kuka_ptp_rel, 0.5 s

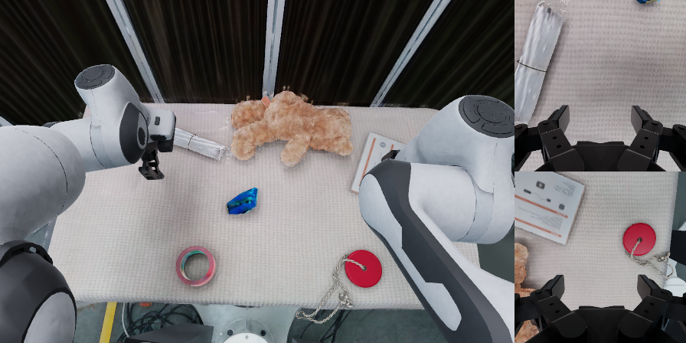R joints 6 -17 -5 -144 -2 127 41, 430 -238 260, 0 0 -100, -99 -11 0, 85. L joints -8 10 15 -134 -12 140 53, 501 297 132, -5 -9 -99, -99 -14 6, 71. Camera 192 6 911, 38 4 -93, 13 -99 1

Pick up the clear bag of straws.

R: GRIP(84.9)
L: PTP_REL {A1 11.76, A2 17.64, A3 -5.52, A4 28.00, A5 -5.57, A6 -15.58, A7 20.19}
L: GRIP(84.1)
